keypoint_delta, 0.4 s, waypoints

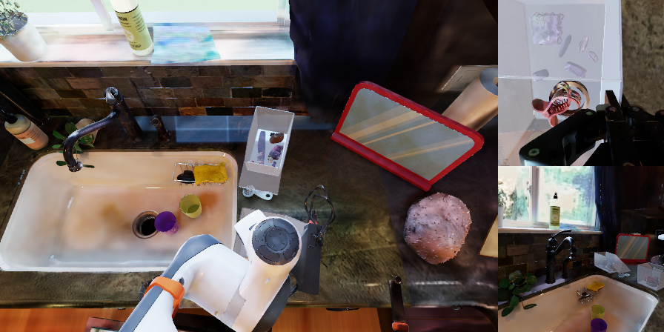R 40 752 125, 1 100 8, -19 8 -98, 4. Camera 850, -1 88 47, 100 1 0

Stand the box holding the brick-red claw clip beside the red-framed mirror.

R529463530514501493505501506
